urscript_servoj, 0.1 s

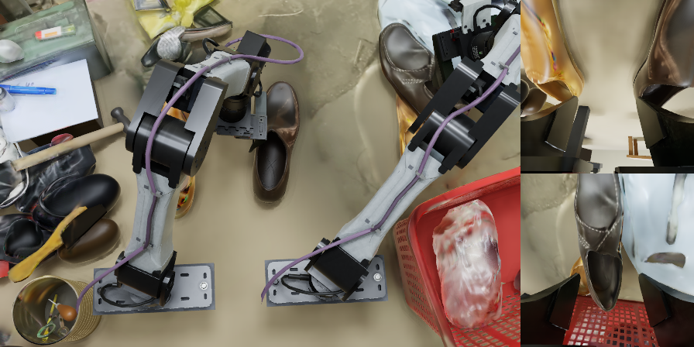R joints -42 143 117 -59 -25 -59, 387 -436 175, 34 27 -90, 34 -93 -15, 86. L joints -25 127 72 -40 -5 -22, 284 16 117, -4 12 -99, -8 -99 -12, 87. Camera -80 -31 1245, 26 -1 -97, -5 -100 0
servoj([-0.7282, 2.4957, 2.0454, -1.0350, -0.4440, -1.0263]) # right
rq_move(2) # right
servoj([-0.4442, 2.2107, 1.2554, -0.7042, -0.0948, -0.3779]) # left
rq_move(0) # left

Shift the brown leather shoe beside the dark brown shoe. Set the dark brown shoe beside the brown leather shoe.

rq_move(0) # right
servoj([-0.5489, 2.1136, 1.1807, -0.5107, -0.0716, -0.4733]) # left
